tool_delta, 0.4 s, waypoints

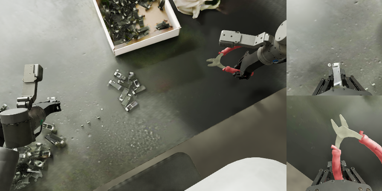R 307 812 364, -24 97 8, 30 0 95, 19. L -289 815 254, -2 86 51, 100 -1 5, 16. Camera 885, 0 95 33, 100 0 0

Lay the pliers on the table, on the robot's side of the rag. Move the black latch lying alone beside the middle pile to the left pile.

R475541506498500508481 L487450506493500514484
